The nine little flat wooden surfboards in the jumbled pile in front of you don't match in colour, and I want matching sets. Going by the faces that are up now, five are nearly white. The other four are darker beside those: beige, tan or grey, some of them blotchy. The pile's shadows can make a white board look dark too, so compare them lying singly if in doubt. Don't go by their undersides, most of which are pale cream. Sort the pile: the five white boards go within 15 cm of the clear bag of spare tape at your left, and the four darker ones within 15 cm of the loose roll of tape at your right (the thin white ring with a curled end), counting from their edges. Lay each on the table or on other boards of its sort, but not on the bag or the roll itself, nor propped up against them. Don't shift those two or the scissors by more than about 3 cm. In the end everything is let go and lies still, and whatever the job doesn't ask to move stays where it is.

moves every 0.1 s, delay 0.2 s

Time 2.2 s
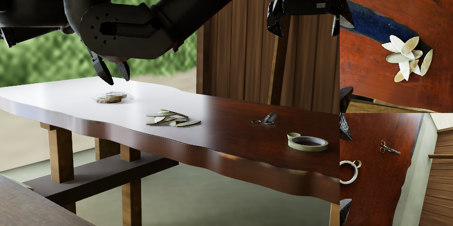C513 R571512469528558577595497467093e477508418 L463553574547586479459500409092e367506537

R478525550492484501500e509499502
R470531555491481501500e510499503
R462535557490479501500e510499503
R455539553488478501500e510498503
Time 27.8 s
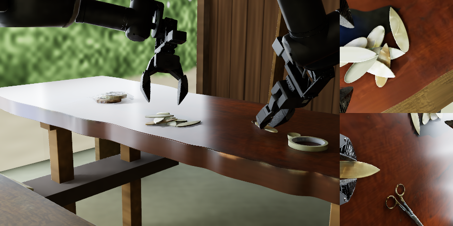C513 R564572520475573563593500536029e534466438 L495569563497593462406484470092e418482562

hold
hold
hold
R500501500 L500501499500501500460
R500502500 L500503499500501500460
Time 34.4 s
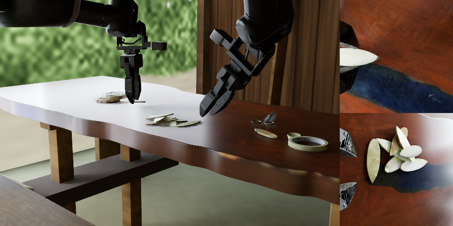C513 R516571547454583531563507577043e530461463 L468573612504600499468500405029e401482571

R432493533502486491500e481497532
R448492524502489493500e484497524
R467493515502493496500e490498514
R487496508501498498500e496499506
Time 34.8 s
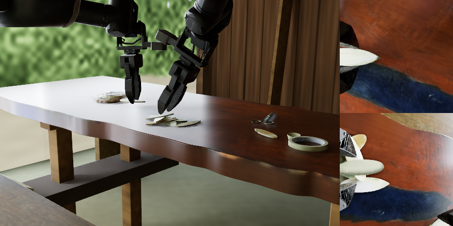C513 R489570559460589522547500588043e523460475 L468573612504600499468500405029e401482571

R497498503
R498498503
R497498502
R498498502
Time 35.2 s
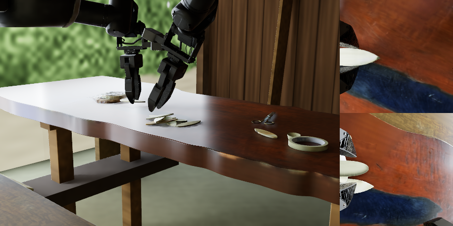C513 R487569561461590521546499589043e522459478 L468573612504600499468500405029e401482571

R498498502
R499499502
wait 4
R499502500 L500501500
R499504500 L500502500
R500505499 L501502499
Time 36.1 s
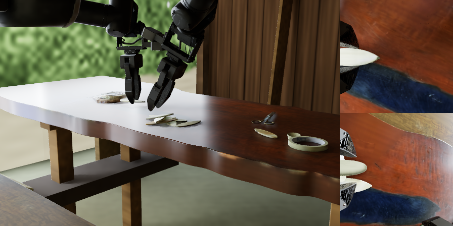C513 R486569561461590522546498589043e521459478 L467573612504600499468500405029e401482571

R500505499 L501502499
R500506498 L501502500
R500506498 L501502501
R501506498e499509496 L501502500
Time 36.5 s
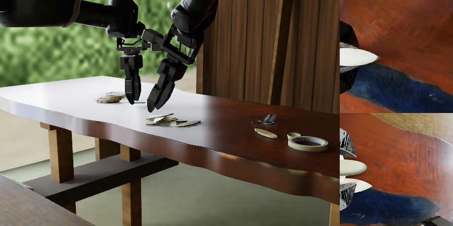C513 R486570562461589522546498589043e521460478 L467574612504600498468500405029e401482571

R501507498e499510496 L501502500
R500505498 L501502500
R502505498 L501502500
R502505499 L501503500
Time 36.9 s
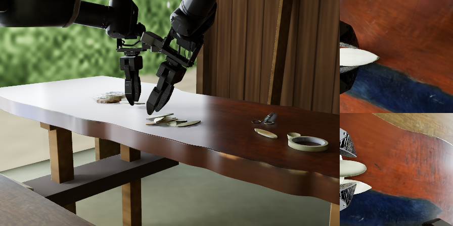C513 R486572561461589522546498589043e520463477 L467575612504600498468500405029e401482570

R501506499 L501503500
R499506499 L500503500
R500506499 L501503501
R501505499 L501503500
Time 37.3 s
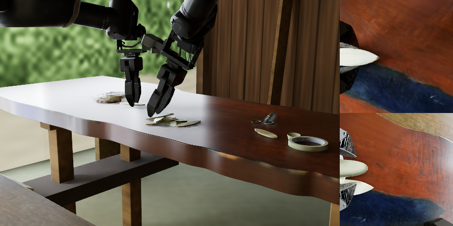C513 R486574561461589522546498589043e519464477 L467576612504600498468500405029e402483570

R500503499e499506497
R500500500 L500500500
R500500500
R502501499
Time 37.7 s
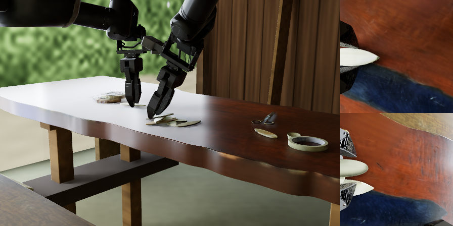C513 R486575561461590522546498589043e519466477 L468576612504600498469500405029e402483570

R502502498
R502501499
R502502498
R503502497
R502502497
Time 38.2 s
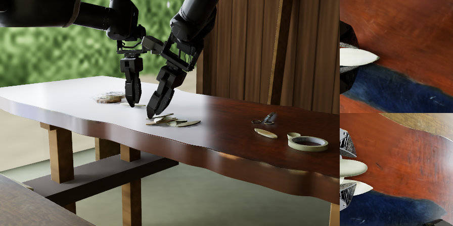C513 R486575561461589522546498589043e519466477 L468576612505600498468500405029e402483570

hold
hold
hold
hold
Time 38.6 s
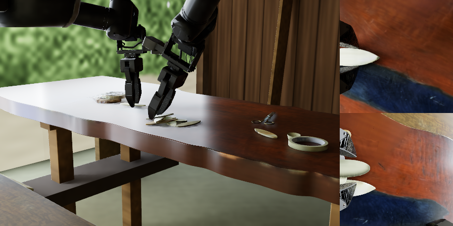C513 R487576561461589522546498589043e519466476 L468576612505600498468500405029e402483570

hold
R500500500500499500478 L500500500500500500515
R500500500500499500478 L500500500500500500515
R500500500500500499483 L500500500500500500512
R499499500500500500492 L501499501500500500505
R499492500500500500492 L501491501
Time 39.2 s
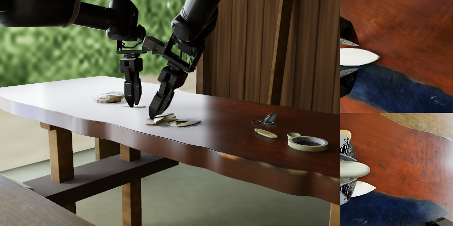C513 R487576561461590522546498589029e519466476 L468576612504600498468500405041e402483570

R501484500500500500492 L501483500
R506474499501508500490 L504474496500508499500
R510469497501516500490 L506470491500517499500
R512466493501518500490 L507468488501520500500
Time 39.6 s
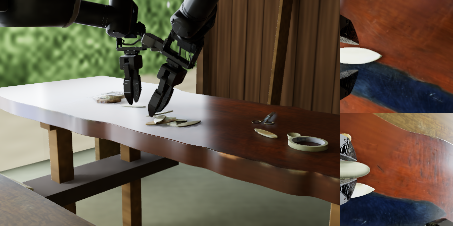C513 R487571560463590523550498587029e522463473 L467571611504600497465499406042e399481572

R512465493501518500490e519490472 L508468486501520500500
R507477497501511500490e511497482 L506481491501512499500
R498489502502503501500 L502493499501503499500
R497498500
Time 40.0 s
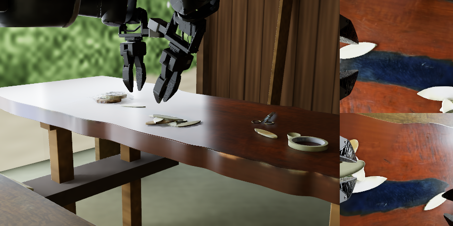C513 R493561557470590531568498573022e529459466 L470561606504600496444499417042e395477576

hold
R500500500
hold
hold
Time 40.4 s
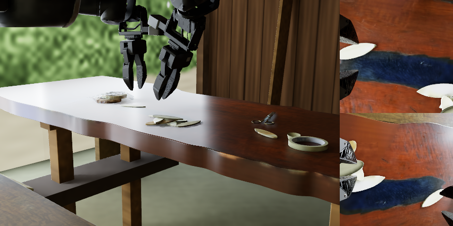C513 R492560556469590532569498572019e529459465 L470560606504600497443500418042e394477576

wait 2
R501502502500497500500e499500503
R502508505500491500500e495500510
R506517502498483499500e491501517
R512522494495477497500e488501520
R518522486494478495500e489501518
R516515487495485495500e493500512
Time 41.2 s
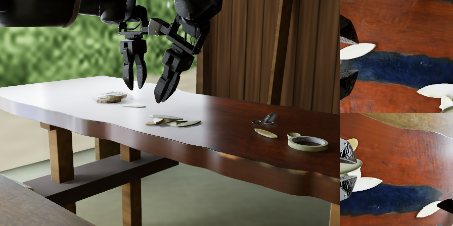C513 R492563557463590525554499584019e528459468 L470560606504600497443500418042e394477576

R510507493497494497500e497500505
R503501500
hold
hold
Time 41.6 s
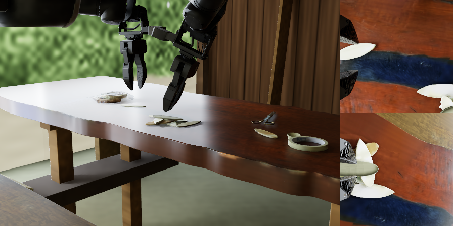C513 R497568553464592513538501592019e525460473 L470560606504600497443500418042e394477576

hold
R499502500500500500524
R499504499500500500524
R499505499500500500518
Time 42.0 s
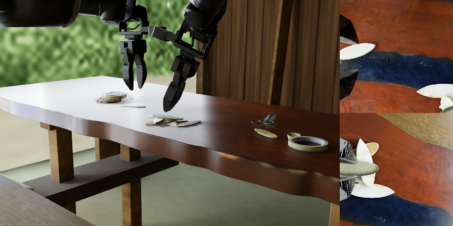C513 R497568554464592513538501592022e525460473 L470560606504600497443500418042e394477576

R499506499500500500507
R499506499
R500506498
R500506498
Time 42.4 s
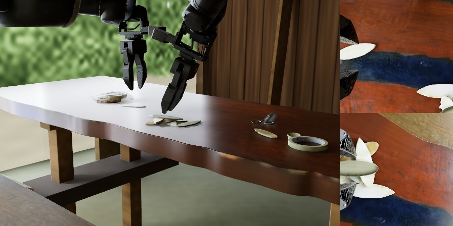C513 R497570554464592514538501592042e524461473 L470560606504600497443500418042e394477576

R500504498
R499504499
R500505500
R500506499
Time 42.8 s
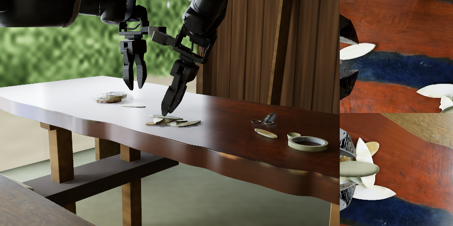C513 R497571553464592514538501592042e524462473 L470560606504600497443500418042e394477576

R500507498
R500507499
R499505499
R500502499e499506497
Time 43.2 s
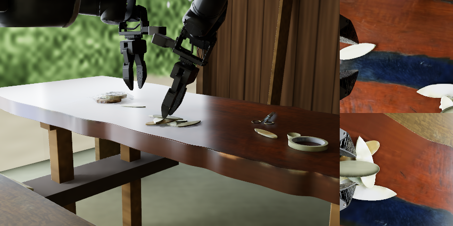C513 R496573553464592514538501592042e523463473 L470560606504600497443500418042e394477576

Re500505497
hold
hold
hold
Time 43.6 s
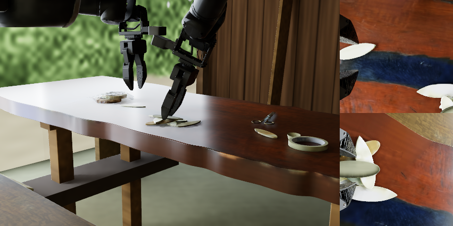C513 R496574553464592513538501593042e522465473 L470560606504600497443500418042e394477576

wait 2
R500500500500500500481
R500500500500500500481
R500500500500500500486
R500500500500500500495
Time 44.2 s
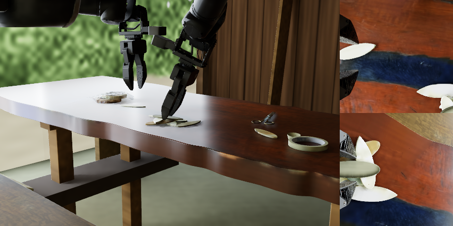C513 R496574553464592513538501593029e523464473 L470560606504600497443500418042e394477576

R500501500500500500495
R500501500500500500495
R500501500500500500505
R500500499
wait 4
R500492500
R500484500
R505475499500508500500
R509469496501516500500
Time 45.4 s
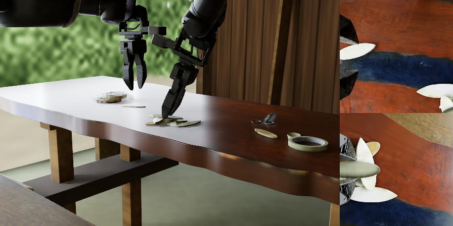C513 R496572553464592513538502592029e525463471 L470560606504600497443500418042e394477576

R511466493501518500500
R511465492501518501500
R506478497501510501500
R501491501
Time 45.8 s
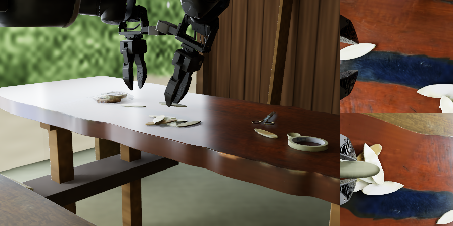C513 R501562549469593520558502581029e530457465 L470560606504600497443500418042e394477576

R498498501
R499498501
R499499501
R500499502
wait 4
R511503495501504500500e503501491
R542514479501512501500e509505471
R580527452500522502500e514508446
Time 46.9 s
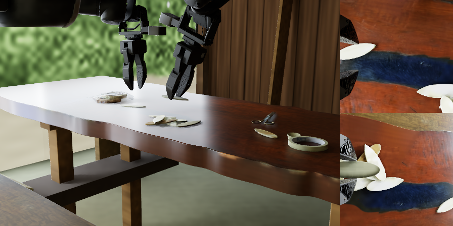C513 R503558549470592524564501577029e533456457 L470560606504600497443500418042e394477576

R606536426499530501500e513507430
R608534410498531500500e507503426
R590527410498526498500e501500436
R557517435499517498500e499498457
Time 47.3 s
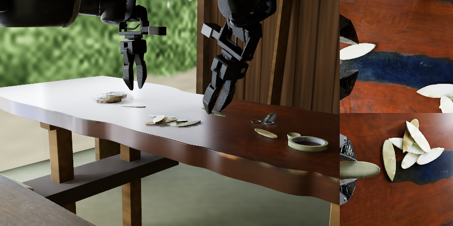C513 R540569524479591534587502549029e537457438 L470560606504600497443500418042e394477576

R521507472499506499500e499499483
R502502494
R498501499
hold
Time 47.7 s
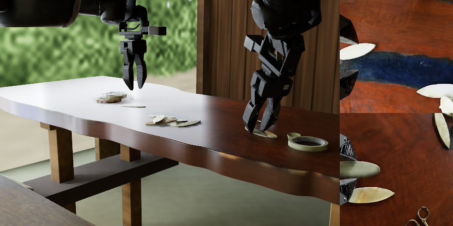C513 R555573508486592536593500536029e537457425 L470560606504600497443500418042e394477576

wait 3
L502501498500502500500e501500500
L510503492501508499500e503501499
L520505482502517498500e505502498
L529507471503525498500e508502497
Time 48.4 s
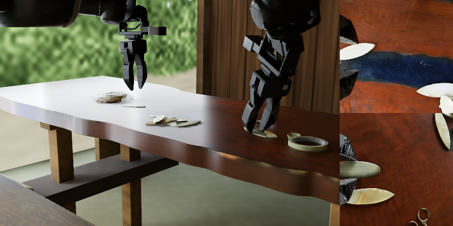C513 R555573508486592536593500536029e537457425 L471561605504600497441500419042e394477576

L533508461503531497500e511502497
L534509451502534496500e511502496
L530510444501536497500e512503496
L525511439501537497500e512502495
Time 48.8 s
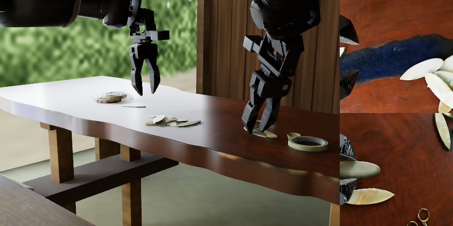C513 R555573508486592536593500536029e537457425 L484564590509600499413507452042e397478575

L519510438500535497500e511502496
L511509441499532498500e510502496
L505508449499528498500e509501496
L501506460499521499500e507501497
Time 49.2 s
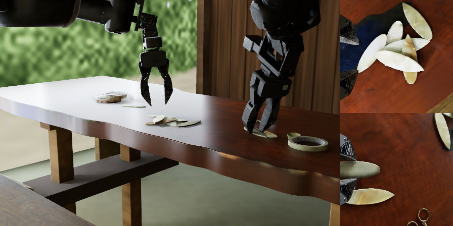C513 R555573508486592536593500536029e537457425 L492568565511599493401511500042e401479573

L500503476500512500500e505500498
L501500491500505500500e503499499
L501499498
hold
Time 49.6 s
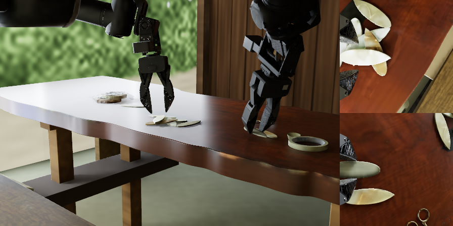C513 R555573508486592536593500536029e537457425 L492570555510599490403512520042e403479572

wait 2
R500501500 L502501500
R500502500 L501503499
R500503500 L501505498
R500503501 L500505498
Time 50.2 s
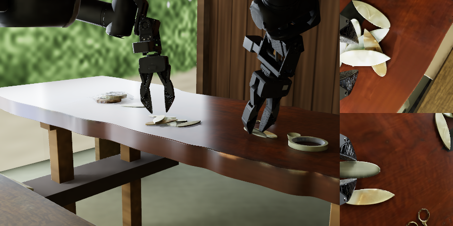C513 R555573508486592535593500536029e537457425 L492570554510599490403512520042e404479572

R500503502 L499506497
R500502502 L499506497
R499502501 L499505497
R499502501 L500505498
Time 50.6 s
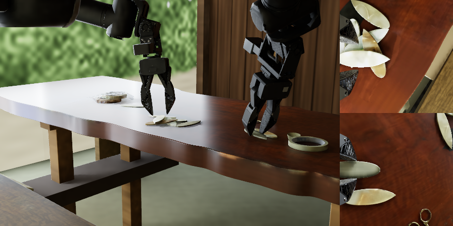C513 R555574508486593535593500536029e537458425 L492572554510599490403512520042e404480571

R500503501 L499506499
R500504501 L499506499
R500504501 L499506499
R499504501 L499506498
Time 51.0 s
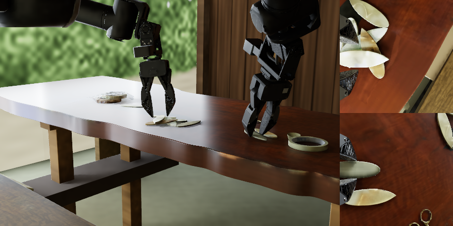C513 R555575508486592535593500536029e537458425 L493573554510599490403512520042e405480571

R499503501 L499505498
L499504498
L499502499
L499502499
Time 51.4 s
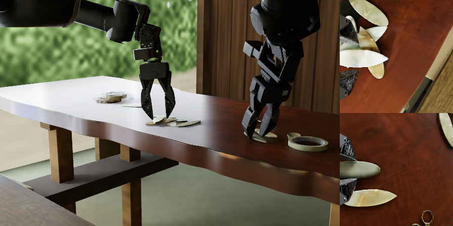C513 R555576508486592535593500536029e536459426 L493575554510599490403512520042e405481571

L499501499
L499501499
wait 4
R500500500500500500515 L500500499500500500481
R500500500500500500515 L500500499500500500481
R500500500500500500512 L500500500500500500486
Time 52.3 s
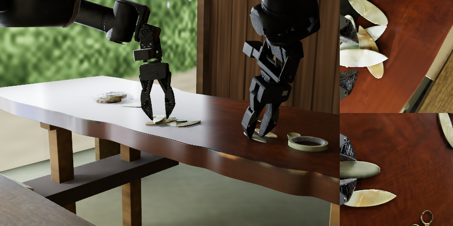C513 R555576508486592536593500536031e536459426 L492575554510599490403512520038e405481570

R500500500500500500505 L500500500500500500495
L500500500500500500495
L500500501500500500495
L500500500500500500505
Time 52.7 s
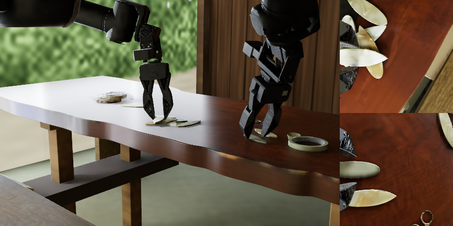C513 R555576508486592536593500536043e537459426 L492575554510599490403512520029e405481571

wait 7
R500492500 L500492501
R500484500 L500484501
R497474503501492500500 L500474507500492499500
R491469507501484501500 L500469513500483499500
R488468510501481500500 L498468516500481499500
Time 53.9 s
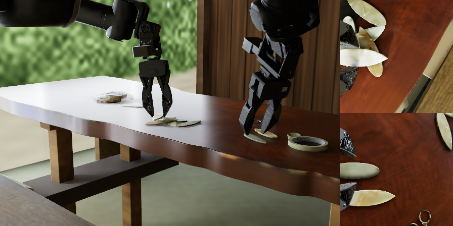C513 R554573508485592535592501539043e537457425 L492572554510599491402511518029e404480571

R487468511500481499500 L497469516500481499500
R493480507500490500500 L498481510500489499500
R499492504 L500494502
hold
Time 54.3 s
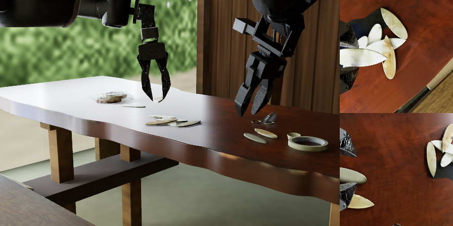C513 R549560512476592530579500561043e538452425 L491559560513599494401513492029e399479574

hold
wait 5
L499500504499497500500e499500500
L497502515498490500500e496502499
L493506530498480500500e491505498
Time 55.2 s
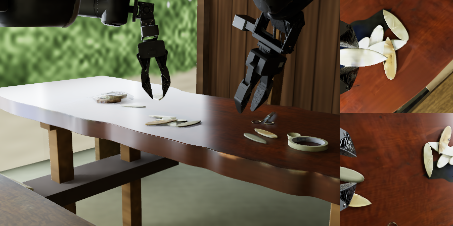C513 R549560512476592530579501561043e538451425 L491559560513599494401512492029e398479574

L485509542498472501500e488507497
L476513550497466502500e484508497
L466516555496462503500e482509496
L454517556497461504500e480509496
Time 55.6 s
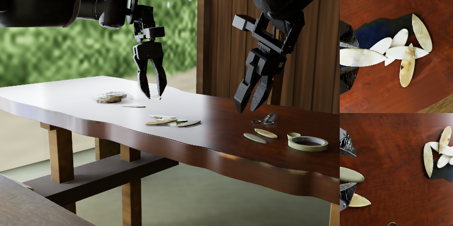C513 R549560512476592530579501561043e538451425 L487562574514599495409511461029e394481573

L447518552498461505500e480508496
L444517544498464506500e482506496
L447514534498470506500e485505496
L456511524499477505500e487504497
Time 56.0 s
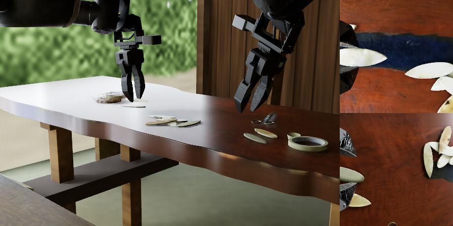C513 R549560512476592530579501561043e538451425 L465570598508600498448503415029e386484571

L473507513499486503500e492502498
L489503504500494501500e497501499
L498500501
hold
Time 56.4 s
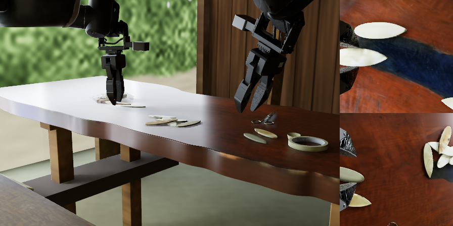C513 R549560512476592530579501561043e538451425 L452573604504600499468500405029e383485571

hold
hold
R497501506501497500500e500502505
R489503520502491499500e500506517
R476507538503482499500e498513534
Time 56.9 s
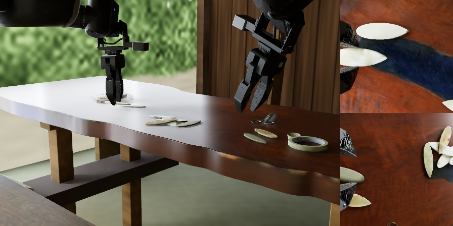C513 R549560512475592531579501562043e538452428 L452573604504600499469501405029e382485570

R460509551504474500500e494520548
R447511557504469500500e488524558
R435514555503466500500e480527563
R426516547502464500500e472528564
